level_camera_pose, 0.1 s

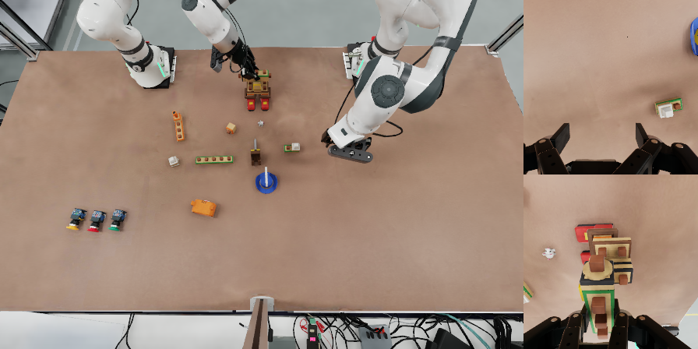R -37 763 698, 50 86 1, 1 -2 100, 32. L 259 767 370, -1 100 10, -97 -3 24, 86. Camera 928, -2 94 33, 100 2 0
R491691425550586501501498600032 L565692342499600510403497524086

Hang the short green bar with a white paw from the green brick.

R492691424551586500501499600000 L553698344499599514401497517085
